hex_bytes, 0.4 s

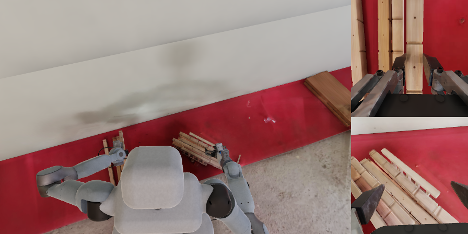R 276 1324 505, -23 62 75, 95 0 30, 101. L -355 1417 476, -11 93 36, 96 0 27, 24. Camera 1509, 1 88 48, 100 -2 0

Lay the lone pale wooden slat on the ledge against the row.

80080080080080080000071B81EA2F8057F8800FFF
